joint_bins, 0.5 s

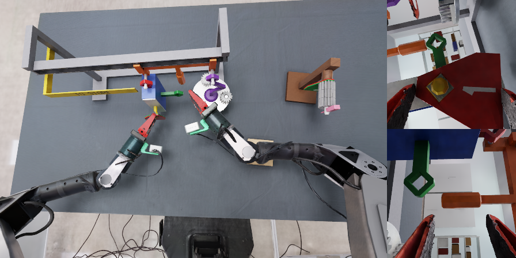R joints 4 152 -66 -132 -47 5, 487 24 179, 76 65 0, 1 -1 100, 45. L joints 7 124 -57 145 42 -4, 431 174 118, 83 -54 -14, 1 27 -96, 79. Camera 304 -8 717, 15 7 -99, -2 -100 -7

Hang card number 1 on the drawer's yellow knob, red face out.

128 128 128 128 128 128 120 125 130 123 127 125 126 165
